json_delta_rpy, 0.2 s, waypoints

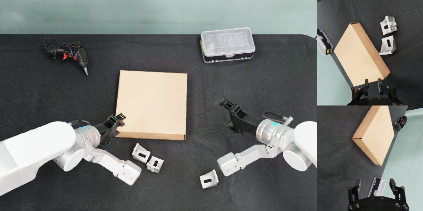R 539 -184 119, 58 56 -58, 42 41 81, 70. L 510 100 97, 49 -38 -78, -58 52 -62, 23. Camera 99 -6 1088, 43 0 -90, -1 -100 0

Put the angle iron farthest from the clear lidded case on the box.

{"right": {"position": {"x": -0.4, "y": -6.2, "z": -2.2}, "rotation": {"roll": -0.2, "pitch": 0.2, "yaw": -0.3}}, "left": {"position": {"x": -22.7, "y": -24.6, "z": -5.0}, "rotation": {"roll": 5.9, "pitch": 5.6, "yaw": 3.9}, "grip": 0.32}}
